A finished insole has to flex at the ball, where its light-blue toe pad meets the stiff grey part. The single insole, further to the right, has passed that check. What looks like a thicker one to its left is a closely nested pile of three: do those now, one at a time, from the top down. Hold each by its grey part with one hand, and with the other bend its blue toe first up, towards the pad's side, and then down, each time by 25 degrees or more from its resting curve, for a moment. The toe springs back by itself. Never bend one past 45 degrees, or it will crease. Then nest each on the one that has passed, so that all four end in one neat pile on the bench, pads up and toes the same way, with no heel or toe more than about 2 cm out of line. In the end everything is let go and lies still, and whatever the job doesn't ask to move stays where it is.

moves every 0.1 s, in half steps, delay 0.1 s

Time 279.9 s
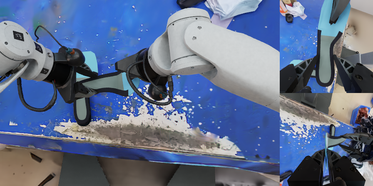C571 R497673319456589512411458484005e595616272 L476682319560580503522487403049e391625253

R505502492498500524496 L496508494498500476490
R503500492496498528497 L496510494498500470490
R501498492497498534497 L496510494497498466490
R499500492496500524496 L495512492496498478490
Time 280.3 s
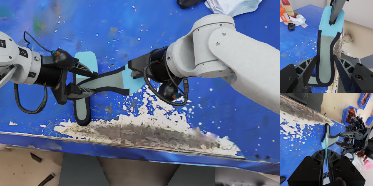C571 R499672320439579512421441484005e601618264 L476682319575566503518484403049e390625248

R497498490496500524497 L497512492496500478490
R496492494499498534497 L500510496500500468490
R493494490495498536497 L501514492497498466490
R491496489495498534496 L503516492496498468490
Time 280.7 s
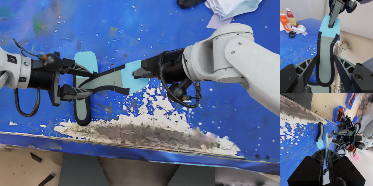C571 R499672320425565511434427485005e605621257 L475682319587549504515482403049e390628246

R489494491497500520496 L504514494497500482490
R489494491497500508496 L504512494496500494490
R487490493 L502508494
R487490493498496506497 L502508494
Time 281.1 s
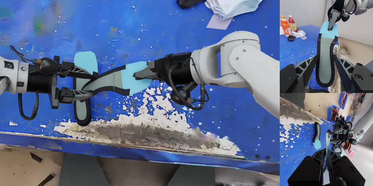C571 R500672319419558511441420486005e605623254 L476683319592539504513480403049e392632245

R487490493498496506496 L502508494
R487490491 L502508494
R487488491 L502508494
R487488491 L502508494
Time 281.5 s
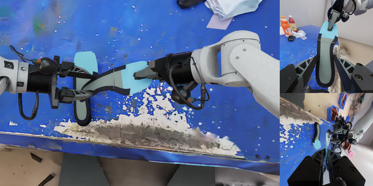C571 R500672320419557510442420486005e605623255 L476683319592539504513480403049e392631245

R487492491501498492496 L502508494499500512490
R489494491501498482496 L502506494498500522490
R487492493502496476496 L500502496498500528490
R487496493502496472496 L498502496500500530490
R489498493502498472540 L496500496500502528490
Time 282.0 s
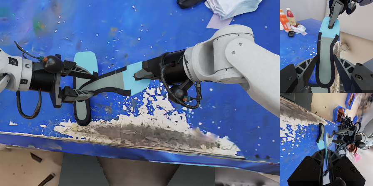C571 R500673319429570510430430486005e604621258 L476683318585553504516481403049e390628246

R491500493502498474540 L496500496500502526490
R498500498501498486540 L496504500499500516490
R498496500500498496536 L494508498
R500502500500500500523 L492514497
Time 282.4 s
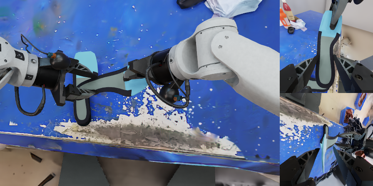C571 R498673318439579510421441485054e601619263 L477681318578563503517484403049e389626247

R500502502500500500510 L492514497
L492514499
L492514499
L494510498
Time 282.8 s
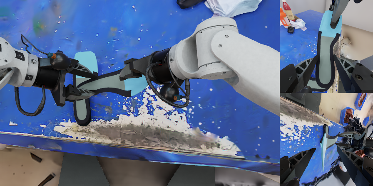C571 R498673319439579510421441485070e601619263 L476682318577563503517484403049e389626247

L496506498
L498504498
hold
hold
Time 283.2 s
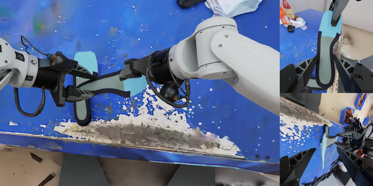C571 R498673319439579510421441485070e601619263 L476683318577564503518484403049e389626247

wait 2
L500500502e500500498
L505498508502496498490e500500498
L511496515504490496490e500500496
L515496519504488494490e500500496
L518496521503484492490e500502496
L518494529505480490490e500502494
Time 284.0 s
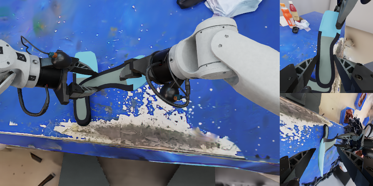C571 R498673319439579510421441485070e601619263 L478683322578561511525485404049e389626247

L518494531503478490490e500502494
L515496535501472490490e500502494
L511498539501468490490e500502494
L505502538499466490490e499502492
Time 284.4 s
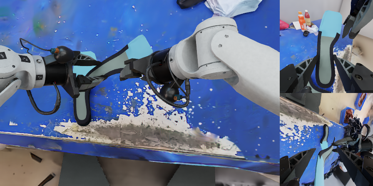C571 R498673319439579510421441485070e601619263 L481681330579555528542485411049e389626245

L497506538497464492490e499504492
L489512535495462492490e499504492
L482520531494460494490e499504492
L474530524490458497490e499502492
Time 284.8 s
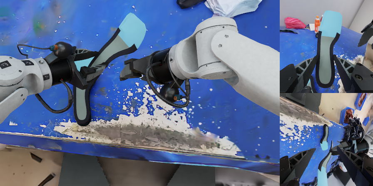C571 R498673318439579510421441485070e601619263 L479683339570552549565481426049e389627244

L467534516486458497490e499502492
L460542507484458501490e499502490
L454548499482458503490e499504490
L453552485478460504490e499502492
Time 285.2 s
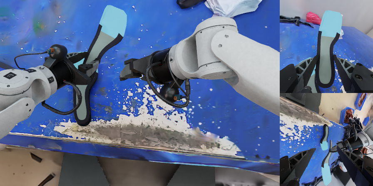C571 R498673318439579510421441485070e601619263 L470691343552558563585475453049e389627242

L450556476476462506490e499502492
L449556468477466508490e499502492
L451554462477468510490e499502492
L455552455477470510490e500502494
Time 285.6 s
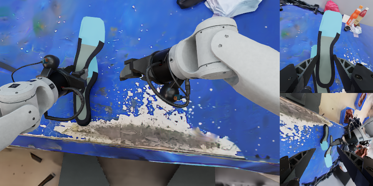C571 R498673318439579510421441485070e601619263 L458703338530571564595475483049e389628241

L460546451479474510490e500502494
L466540450481480509490e500502494
L473534454482484507490e500502494
L477526462484486507490e500500496
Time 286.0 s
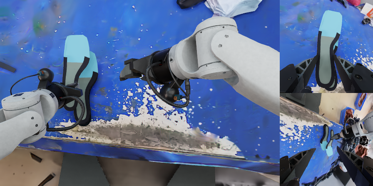C571 R498673318439579510421441485070e601619263 L450712328514581556598481504049e389628240

L484518471488490505490e500500498
L493508484494494502490e500500498
L498502496e500500498
hold
